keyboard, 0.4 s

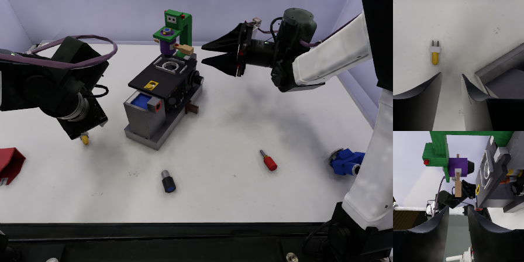R 35 283 473, -98 -2 22, -1 100 1, 32. L -238 407 358, -27 75 61, 82 -15 55, 33. Camera 483, 2 76 65, 100 -3 0

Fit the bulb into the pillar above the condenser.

L> a3 f4 s4 k1 j1
